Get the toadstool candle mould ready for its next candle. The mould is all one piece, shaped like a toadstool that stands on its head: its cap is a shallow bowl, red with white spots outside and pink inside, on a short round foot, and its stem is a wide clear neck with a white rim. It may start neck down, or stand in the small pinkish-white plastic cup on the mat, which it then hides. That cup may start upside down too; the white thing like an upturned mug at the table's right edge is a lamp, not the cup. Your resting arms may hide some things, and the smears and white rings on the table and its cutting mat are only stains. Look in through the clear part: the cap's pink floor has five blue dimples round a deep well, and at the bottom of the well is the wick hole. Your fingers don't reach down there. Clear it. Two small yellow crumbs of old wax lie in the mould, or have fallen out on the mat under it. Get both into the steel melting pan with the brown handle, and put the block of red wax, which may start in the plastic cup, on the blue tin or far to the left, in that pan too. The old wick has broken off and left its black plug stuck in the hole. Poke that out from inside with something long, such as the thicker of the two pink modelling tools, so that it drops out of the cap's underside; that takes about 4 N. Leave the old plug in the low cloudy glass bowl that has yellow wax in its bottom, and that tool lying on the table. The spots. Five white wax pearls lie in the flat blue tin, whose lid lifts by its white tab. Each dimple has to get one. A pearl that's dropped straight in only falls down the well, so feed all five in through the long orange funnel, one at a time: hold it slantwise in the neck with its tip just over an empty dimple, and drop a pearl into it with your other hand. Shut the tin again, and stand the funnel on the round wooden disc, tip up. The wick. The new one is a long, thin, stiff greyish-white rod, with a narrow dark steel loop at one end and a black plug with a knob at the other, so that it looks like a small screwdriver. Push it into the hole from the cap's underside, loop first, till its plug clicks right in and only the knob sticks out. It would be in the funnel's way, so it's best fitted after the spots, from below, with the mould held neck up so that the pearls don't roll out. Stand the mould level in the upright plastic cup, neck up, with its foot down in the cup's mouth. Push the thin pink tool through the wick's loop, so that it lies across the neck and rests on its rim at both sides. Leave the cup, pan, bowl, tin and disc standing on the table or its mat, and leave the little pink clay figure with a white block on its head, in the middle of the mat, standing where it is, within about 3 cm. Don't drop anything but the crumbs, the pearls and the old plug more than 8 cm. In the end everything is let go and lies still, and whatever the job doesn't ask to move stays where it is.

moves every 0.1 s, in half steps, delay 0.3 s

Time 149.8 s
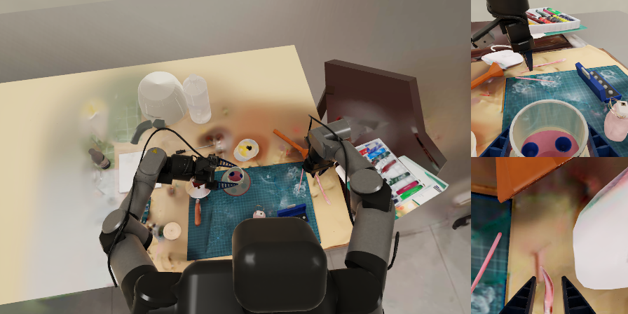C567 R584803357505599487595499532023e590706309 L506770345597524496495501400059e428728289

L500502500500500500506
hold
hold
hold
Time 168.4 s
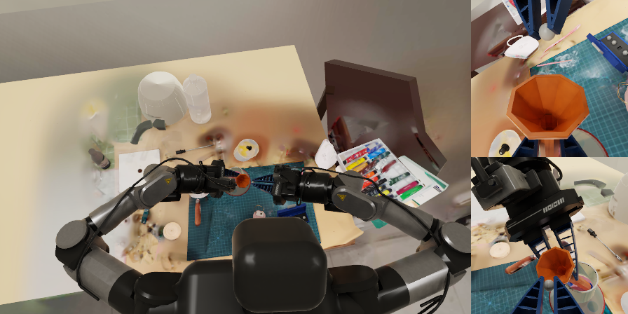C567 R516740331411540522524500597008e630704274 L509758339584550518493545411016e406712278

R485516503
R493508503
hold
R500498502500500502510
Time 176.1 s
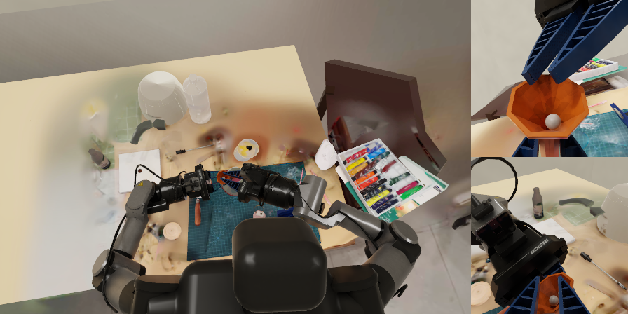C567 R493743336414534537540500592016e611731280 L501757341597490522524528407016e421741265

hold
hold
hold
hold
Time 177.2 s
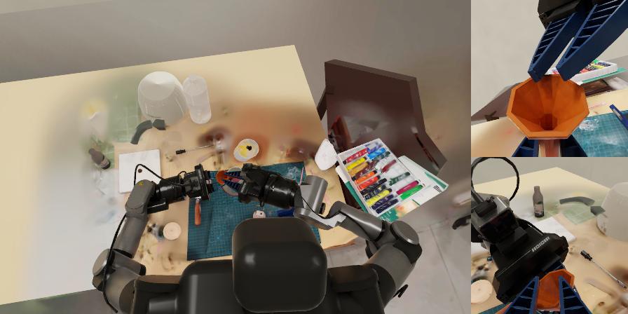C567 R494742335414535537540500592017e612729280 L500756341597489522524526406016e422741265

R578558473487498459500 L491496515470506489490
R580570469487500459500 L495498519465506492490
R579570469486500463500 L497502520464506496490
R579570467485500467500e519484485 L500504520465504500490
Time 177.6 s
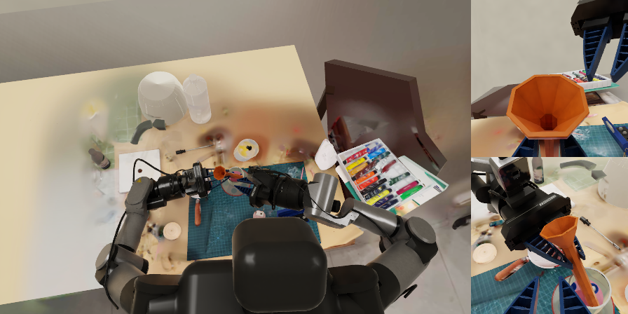C567 R507748330424556532539500592017e619721281 L498755343597484520522508403016e423740269

R580570469487500469500e516492480 L503506519465504504490
R581574466485502471500 L505508515470504507490
R583576466485502469500 L506508513476502508490
R583578466487502471500 L505506507485502505490
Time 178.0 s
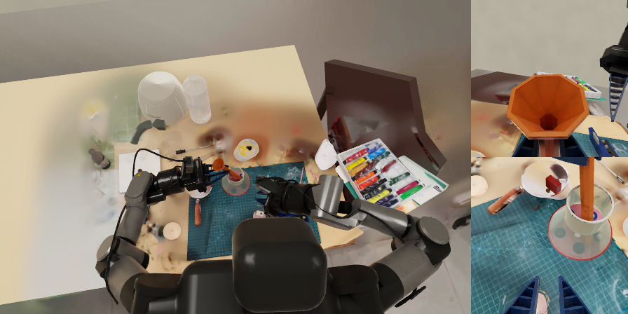C567 R523763324441577525538499592017e623715280 L498755347597487521518481403016e424738274

R583576466486502473500 L504506503491502505490
R581576466486502473500 L502506502493500503490
R577574469488502476500
R555556475491502482500
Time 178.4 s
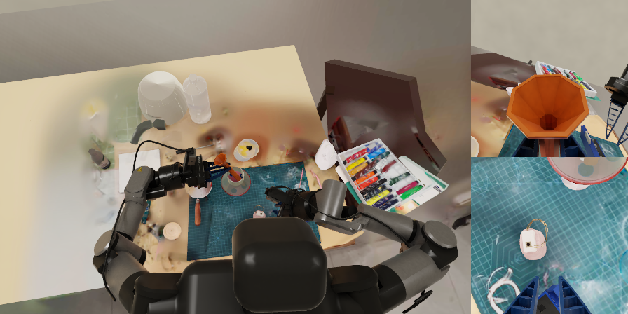C567 R540779316459590518539499592017e626713276 L499756349598494521517467407016e422735277

R538536482494502489500
R517516493
R508506499
R504502503
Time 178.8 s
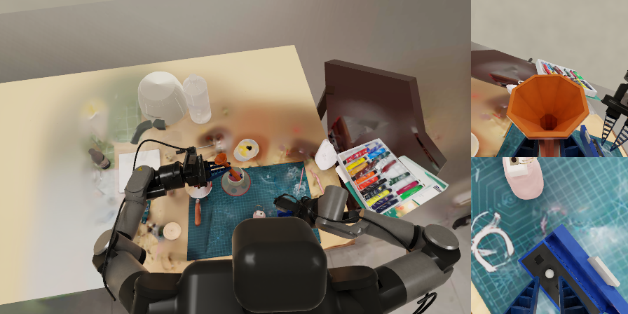C567 R553791311473596511539500592017e627713273 L499757350598495521518465408016e422735277

R504502501
R504502501
hold
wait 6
R498508502
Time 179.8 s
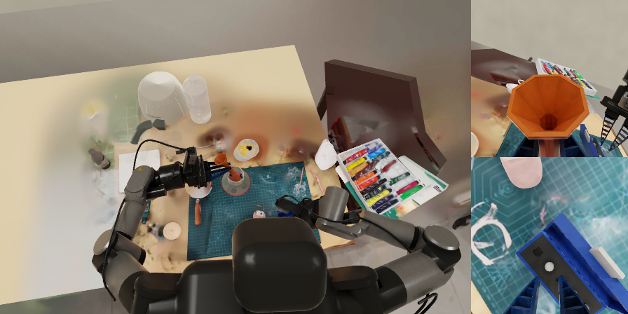C567 R554793310474596511539500592017e628713273 L499757350598495521518465408016e422735277

R496516501
R489526502
R487534502
R490526500
R492516499
R494506501500500500488
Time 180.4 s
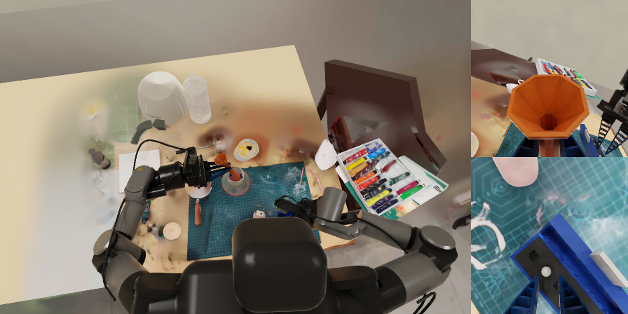C567 R554797311475596511540500592017e627716273 L499757350598495521518465408016e422735277

R494504499500500500488
R496502499500500500495
hold
hold
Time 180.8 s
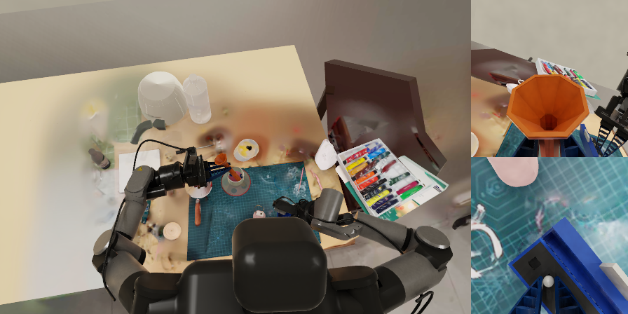C567 R553800311475596511540500592009e625718273 L499757350598495521518465408016e422735277

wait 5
R496488499
R496474499
R489446506502500502500
R485426514503500505500
R460418534510502514500
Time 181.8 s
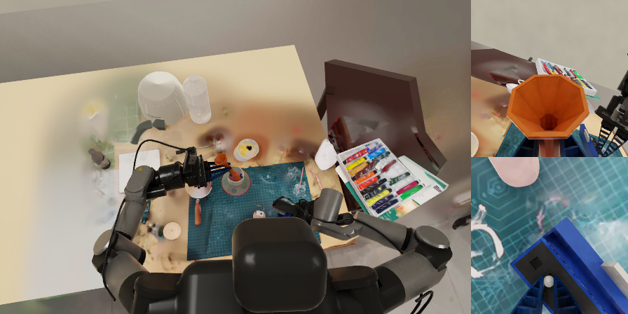C567 R553799311475596510540500592008e625717273 L499757350598495521518465408016e422735277

R439420546515504521500
R422420551516504525500
R413420554516506527500
R411418557515506529500
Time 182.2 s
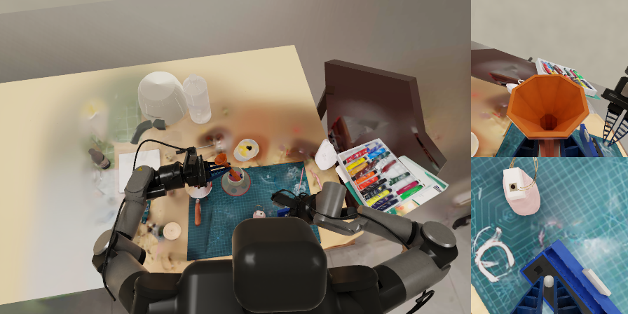C567 R547785315469594514541500591008e626714276 L499757350598495521518465408016e422735277

R413418558515504529500
R415420556515506529500
R413420556517506529500
R413420556517506529500
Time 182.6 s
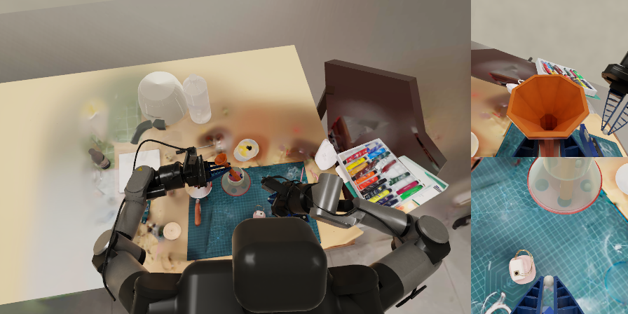C567 R531769326453584526546499589008e622715281 L499757350598495521518465408016e422735277

R415420556515506529500
R415420554515506529500
R415420554516506527500e436536529
R425440544512504522500e437536523
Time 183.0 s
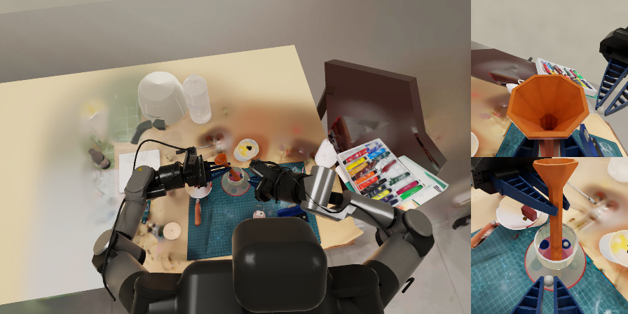C567 R513753338438569537551498586008e614720287 L499757350598495521518465408016e422735277

R435462537509504520500
R455496527504502511500
R467524515
R480526509
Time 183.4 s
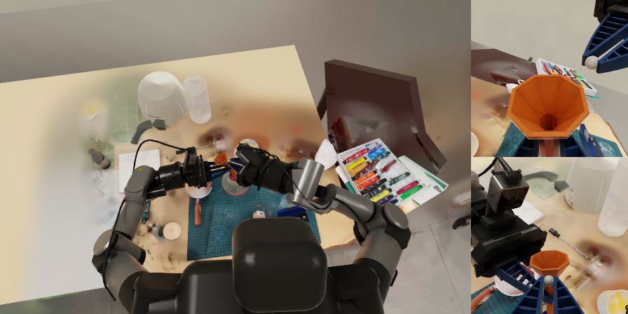C567 R498740349429553547555499584008e603726292 L499757350598495521518465408016e422735277

R487518502
R494508501
R496502499
R496498499500500502510
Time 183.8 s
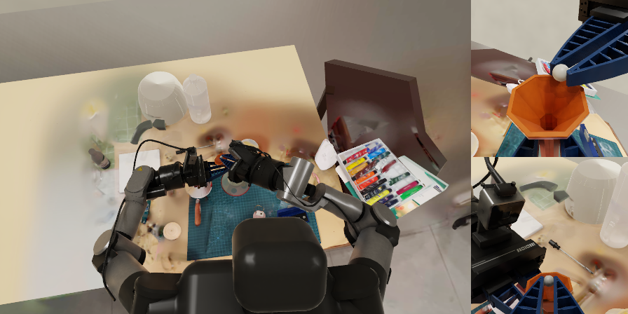C567 R492743352428551548555499584008e598729293 L499757350598495521518465408016e422735277

R496498497500500502510
R498498498500500500507
hold
R496496499
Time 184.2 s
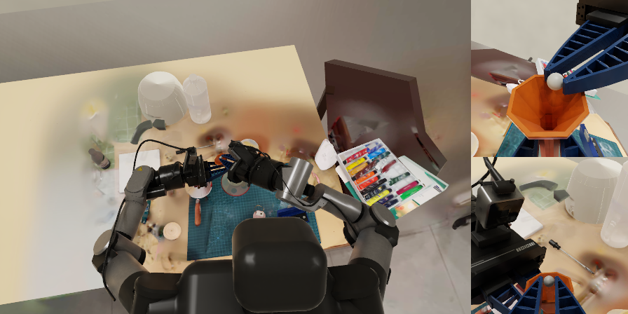C567 R492744352428550548555500584013e598730293 L499757350598495521518465408016e422735277

R496496499
R496496497
R496498497
R496498497
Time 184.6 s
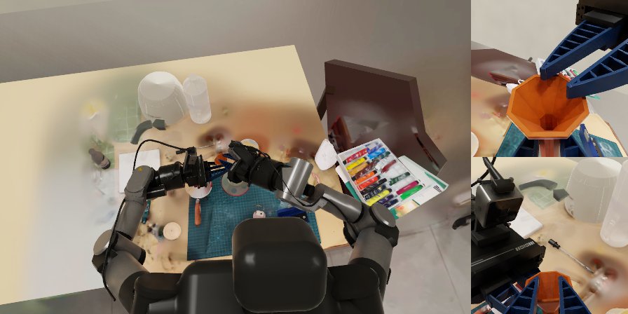C567 R492744352428551548555500583017e598730293 L499757350598495521518465408016e422735277

R496498497
R496498497
R496498497
R496498497
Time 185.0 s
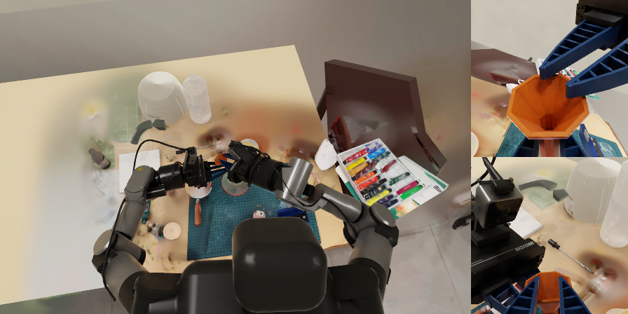C567 R492744352428551548555500583017e598729293 L499757350598495521518465408016e422735277

R498498500
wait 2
R507492495 L500498502497500504490
R514484490 L501498504495500505490
R542490479495500493500 L505496507490502510490
R567502467490500486500 L508494510483502515490
R584522462487500480500 L510492514482500523490
R591540457486500477500 L512494512479500529490
R593550457486502477500e553484463 L516494511482500533490
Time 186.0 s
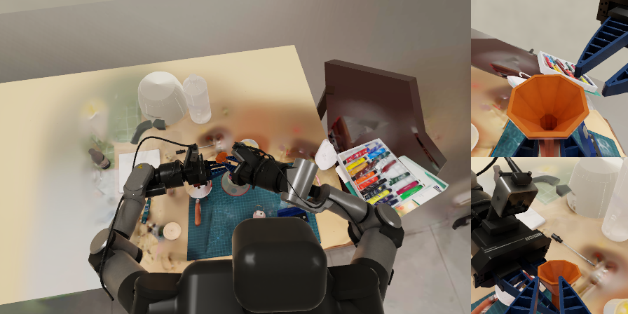C567 R497742348429554545554501584017e602727292 L500757351598503521520460411016e420732278

R591554455486502477500e550484460 L519498509486500536490
R590560453486500477500 L520500503491500537490
R591562455486500475500 L520502500493502537490
R591566455486502477500 L519504497496502534490
